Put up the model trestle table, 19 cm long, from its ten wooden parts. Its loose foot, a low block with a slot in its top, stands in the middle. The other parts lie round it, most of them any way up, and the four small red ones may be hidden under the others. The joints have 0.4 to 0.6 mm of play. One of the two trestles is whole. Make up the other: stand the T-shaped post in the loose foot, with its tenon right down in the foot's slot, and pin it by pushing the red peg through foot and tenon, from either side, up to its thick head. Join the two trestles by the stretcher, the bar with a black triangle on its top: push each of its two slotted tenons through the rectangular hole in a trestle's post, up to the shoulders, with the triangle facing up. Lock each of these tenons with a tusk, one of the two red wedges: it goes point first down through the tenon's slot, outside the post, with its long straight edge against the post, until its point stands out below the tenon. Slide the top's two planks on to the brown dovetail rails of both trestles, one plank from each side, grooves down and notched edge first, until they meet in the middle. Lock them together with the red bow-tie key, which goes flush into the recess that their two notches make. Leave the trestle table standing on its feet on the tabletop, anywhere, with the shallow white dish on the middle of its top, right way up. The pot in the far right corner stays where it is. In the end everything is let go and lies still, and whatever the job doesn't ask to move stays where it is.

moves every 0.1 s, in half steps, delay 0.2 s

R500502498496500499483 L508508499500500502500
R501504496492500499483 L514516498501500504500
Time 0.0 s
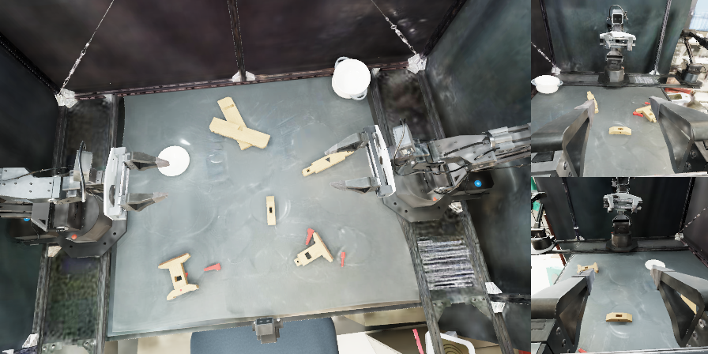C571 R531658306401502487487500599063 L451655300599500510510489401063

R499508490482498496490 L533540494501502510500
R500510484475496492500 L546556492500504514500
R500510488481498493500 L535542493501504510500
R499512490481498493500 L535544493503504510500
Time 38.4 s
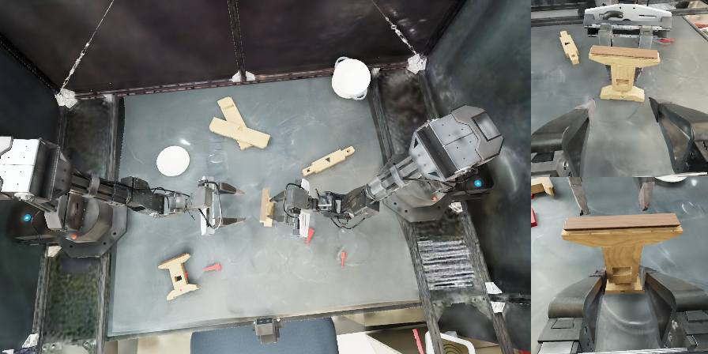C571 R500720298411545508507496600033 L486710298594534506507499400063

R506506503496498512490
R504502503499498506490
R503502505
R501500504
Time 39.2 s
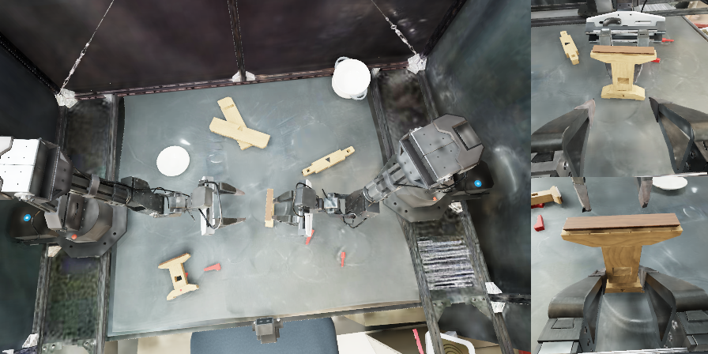C571 R502721298407536505505499600033 L486710298594534506507499400063

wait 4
R500502500
R502504500
R502506498
R502506498
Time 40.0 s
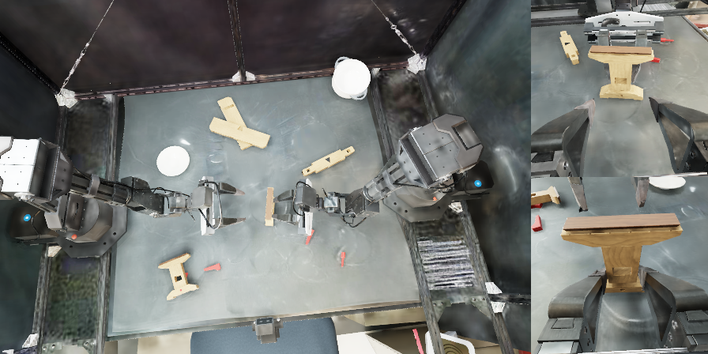C571 R502721298407536505506500600033 L486710298594534506507499400063

R502510498
R501512496
R501512496
R503514496
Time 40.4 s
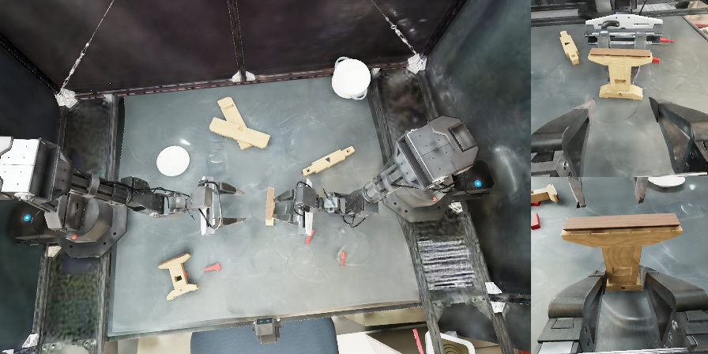C571 R502723299407536506506500600033 L486710298594534506507499400063

R503512494
R500500500500500500490
R500500500
hold
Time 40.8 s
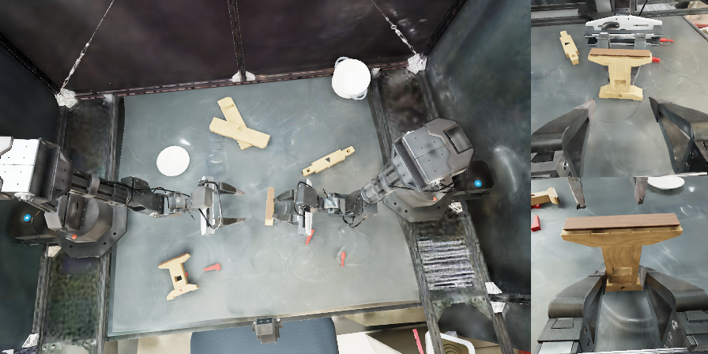C571 R502723299406534506506500600033 L486710298594534506507499400063

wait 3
R500500498500500500524
R500500498500500502524
R500500498500500500520
hold
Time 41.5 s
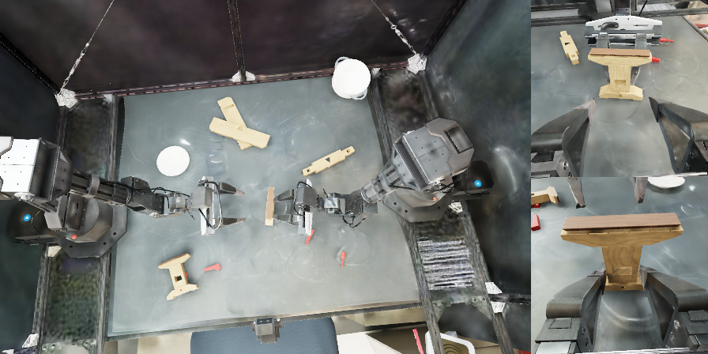C571 R502723299407535506506500600044 L486710298594534506507499400063

hold
hold
hold
R506496497 L506498501500504500493
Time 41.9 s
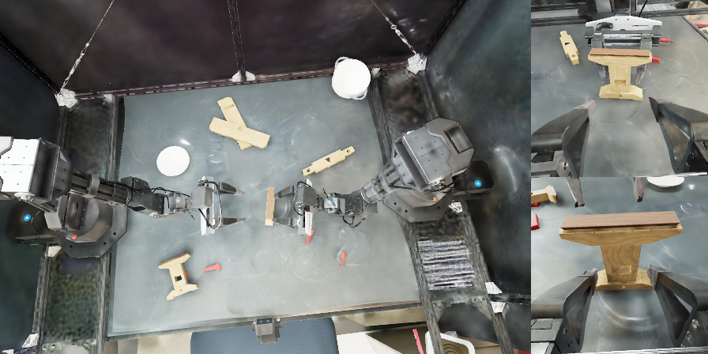C571 R502723299407535506507500600056 L486710298594534506507499400063

R511492495 L510498503500506500493
R529486496 L523492509500510500500
R541480498 L534490515500512500500
R555464496499498504500 L539490513502514500500
R561450496499496506500 L539494511502516500500
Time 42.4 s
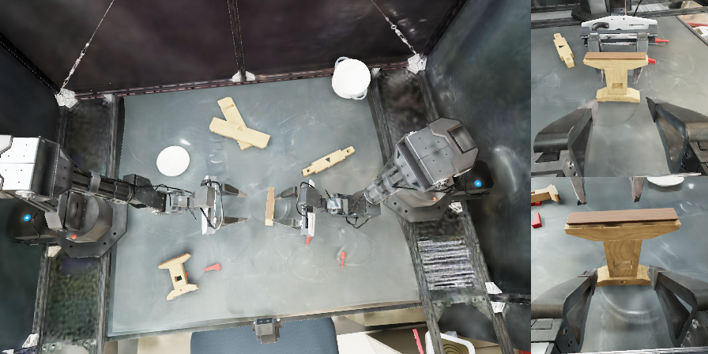C571 R505722298407536506506500600056 L488709297594534501502499400057

R545460498499496506500 L527498510502510500500
R535452497497496508500 L519498509502506500500
R531442496495496509500 L513500508
R529442494495496509500 L513502508500502500500
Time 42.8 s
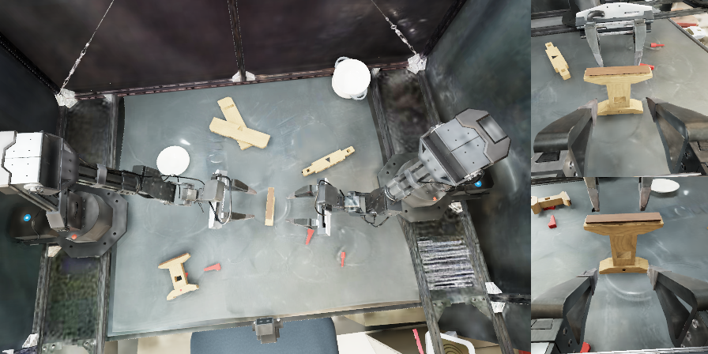C571 R513715297406533504504501600056 L493707298594534494494499400057

R514454498497498506500 L509502509
R502464502 L507500511
R493490507503502496500 L505500509
R484506510503504494500 L503502508
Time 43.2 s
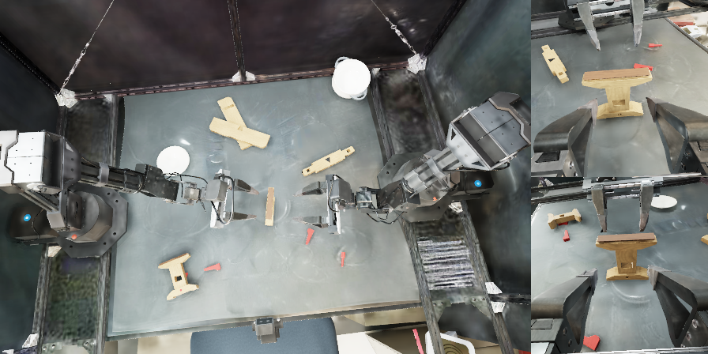C571 R517706296404528501502504600056 L494707298594534492492500400057

R480514511503506492500 L505502509
R481516509503506492500 L505502509
R485514506503504494500 L503502506
R485512506 L501500504
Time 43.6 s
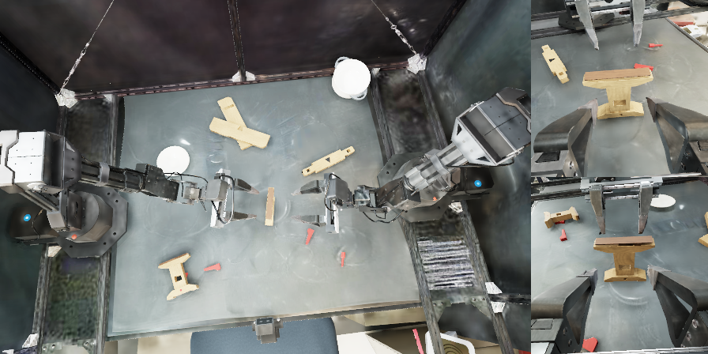C571 R516706297405531503503502600056 L495708299594534492492500400057

R481512505503504496500
R481512503
R484510502
R488506502
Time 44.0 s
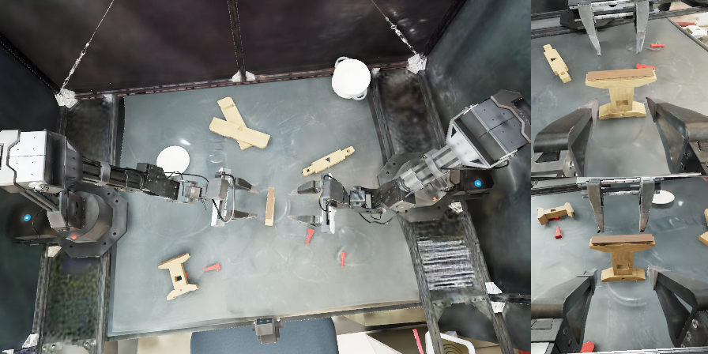C571 R514708298406533504505501600056 L495708299594534493492500400057

R493504505
R494500503
R494500503
R494502501
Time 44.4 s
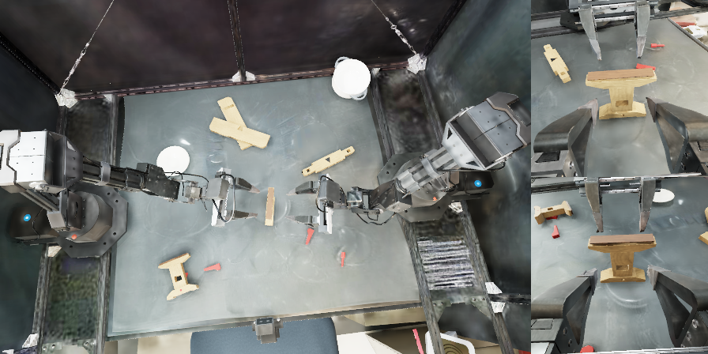C571 R513709298406534505506501600056 L495708299594534493492500400057

R496502501
R498502502
hold
hold
hold
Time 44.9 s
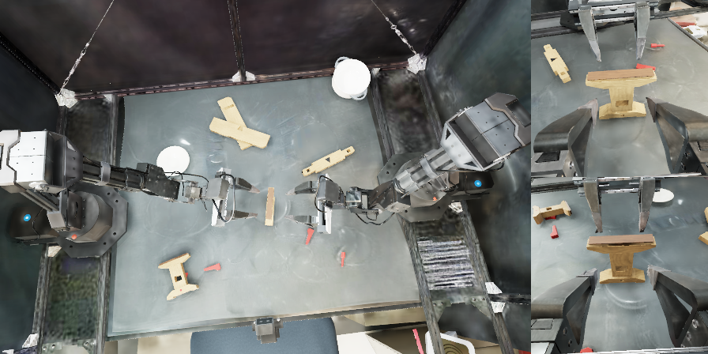C571 R512709298406534505506500600056 L495708299594534493492500400057

hold
L506512497
L515522494
L523526493
L525524491
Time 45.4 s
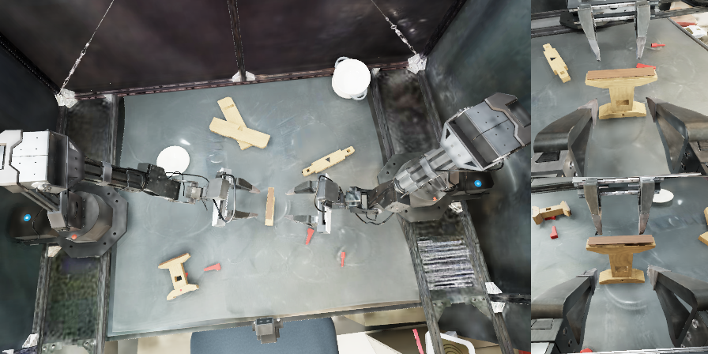C571 R512709298406534506506500600056 L496709300594534493493499400057

L522520487
L518518486
L516512486
L512506488
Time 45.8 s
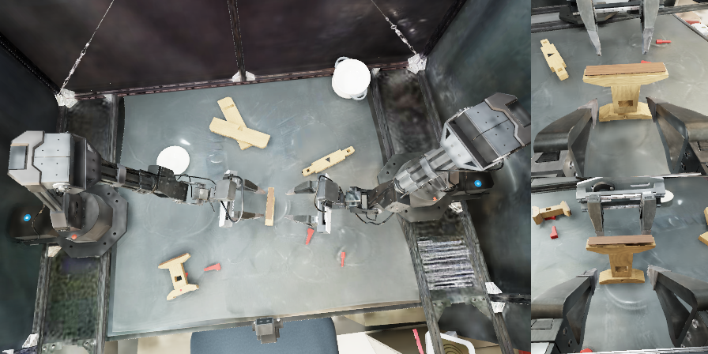C571 R512709298406534506506500600056 L499713300594534494494499400057

L512504488
L516504488
L518504486
L514502488
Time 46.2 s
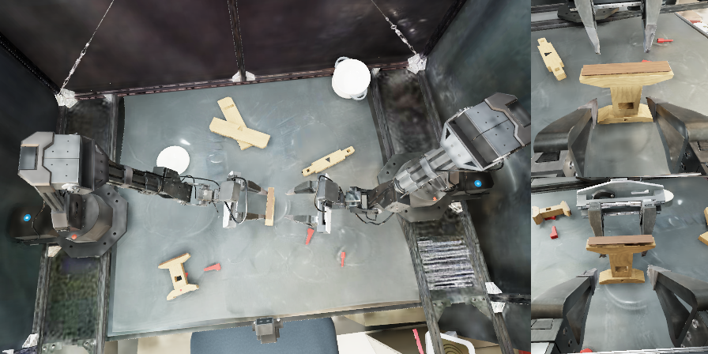C571 R512709298406534506506500600056 L501715300594534494494499400057

L508500487
L502500488
L500500488
L500500488
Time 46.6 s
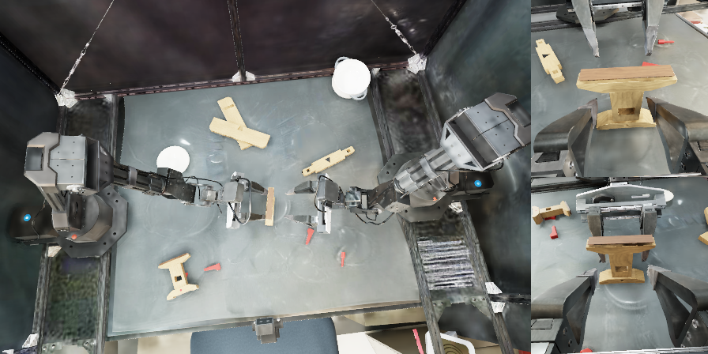C571 R512709298406534506506500600056 L503716300594534494494499400057

L501498492
L501498494
hold
hold
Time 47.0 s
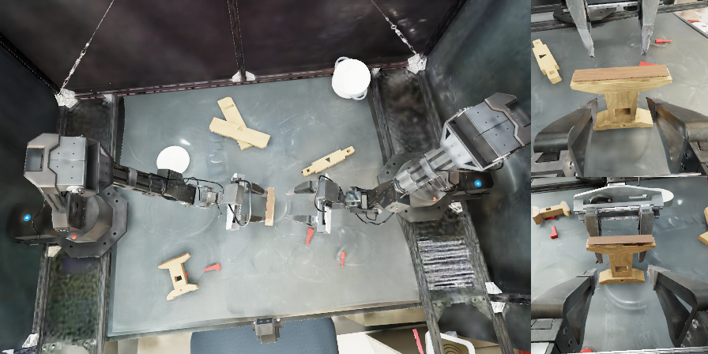C571 R512709298406534506506500600056 L503716299594534493493499400057

hold
L494496501
L490494503
L475486505
L461478507
L443460506501498496500
L430448508499496494500
L421428505501496490500
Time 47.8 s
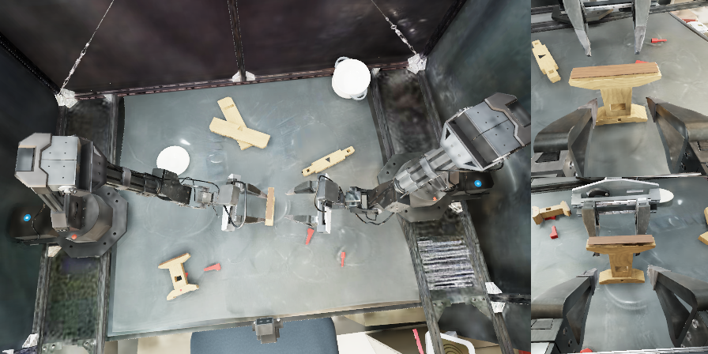C571 R512709298406534506506500600056 L500714297594534492492500400057

L415416500502498486500
L413410500502496484500
L411408500502496484500
L431432503502496488500
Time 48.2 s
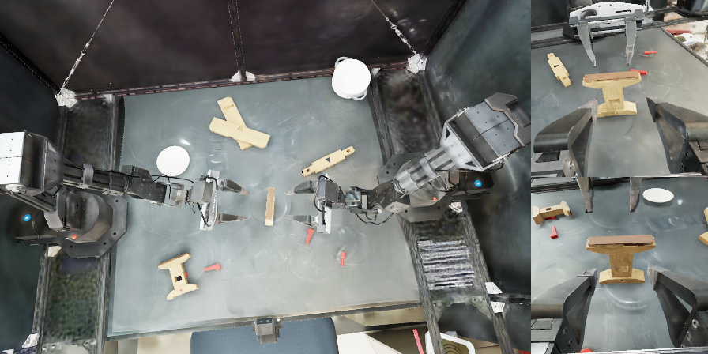C571 R512709298406534505506500600056 L487700296596527493492502400057

L451456505501496492500
L492504511497498504500
L524538517496498512500
L548560521496498516500
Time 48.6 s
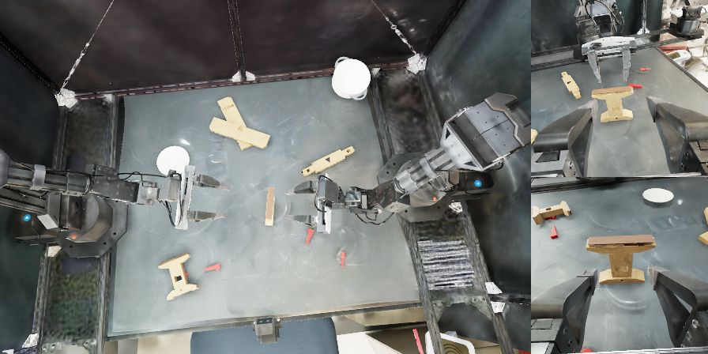C571 R512709298406534505506500600056 L477687295598519494493504400057

L556566518496498516500
L552562515494498513500
L539546513497498510500
L531540512497498510500
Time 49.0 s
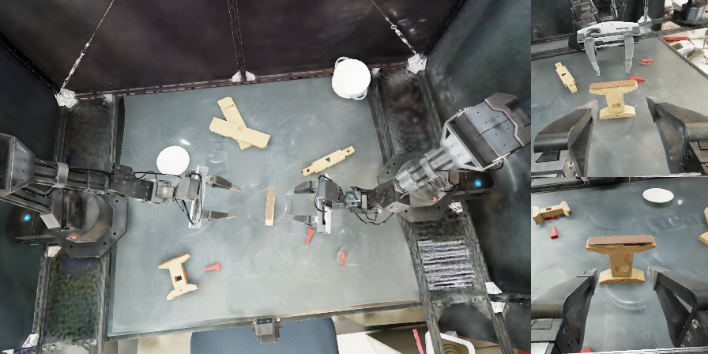C571 R512709298406534505506500600056 L485695297596526493492503400057

L527538512497498508500
L525534510497498508500
L521530509497498506500
L517524508497498506500
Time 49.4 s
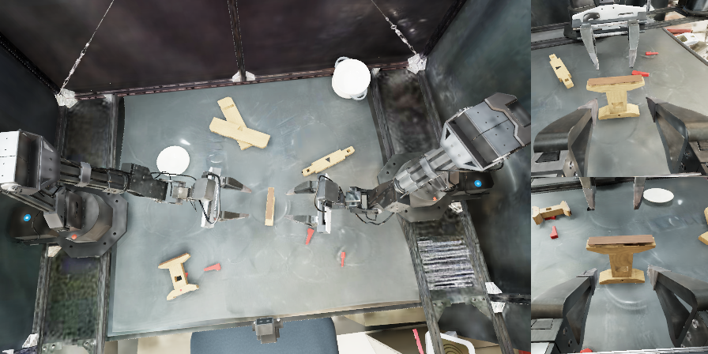C571 R512709298406534505506500600056 L490701298595530493492501400057

L513522508
L509516507
L507516505
L509516507497500504500
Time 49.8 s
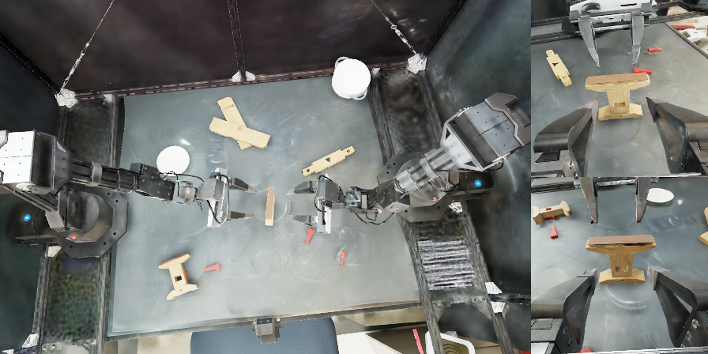C571 R512709298406534505506500600056 L493705298594532493492501400057

L511516508
L509514507
L505512509
L501510508
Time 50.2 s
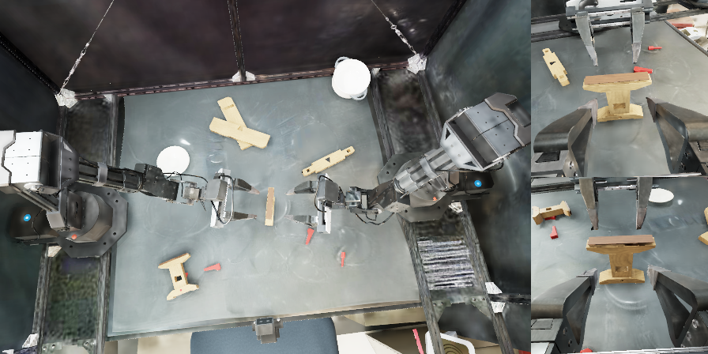C571 R512709298406534505506500600056 L495706298594533492491500400057

L499508508
L499506508
L499506508
L499504508
L499502506
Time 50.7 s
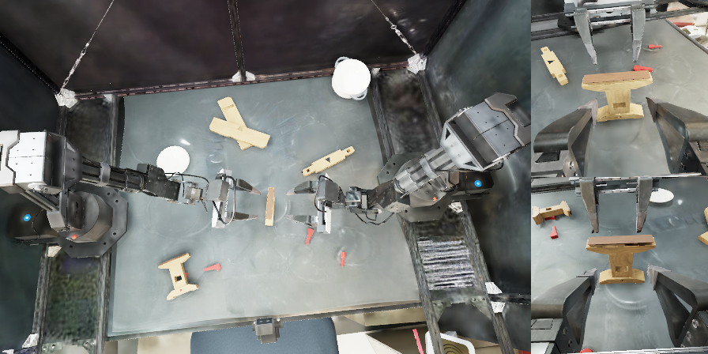C571 R512709298406534505506500600056 L495707298594534492491500400057

L499500504
hold
hold
hold
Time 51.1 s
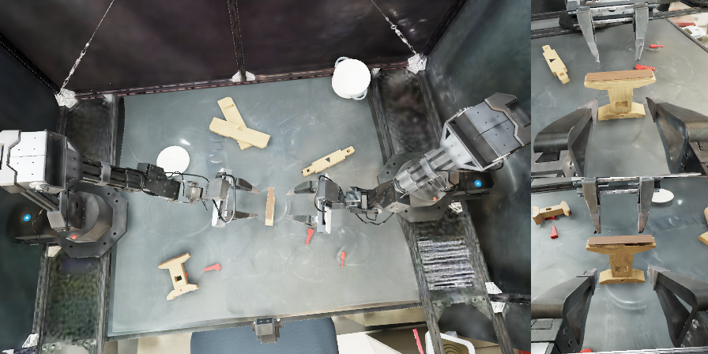C571 R512709298406534505506500600056 L495708299594534492492500400057

hold
L508512497
L513524496
L519528495
L521524491
L522522489
L518516488
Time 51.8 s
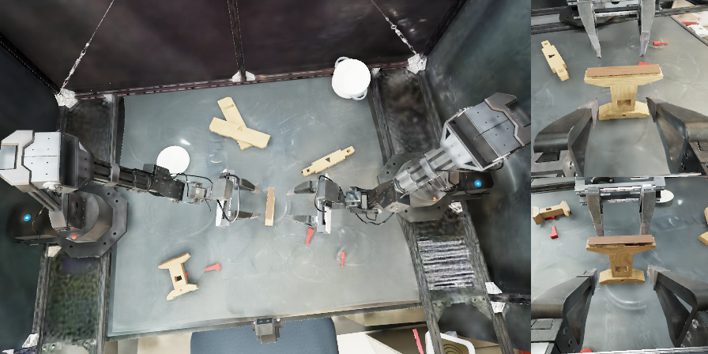C571 R512709298406534505506500600056 L498711300594534493493499400057

L516514488
L512508488500502500500
L512506488
L514504488
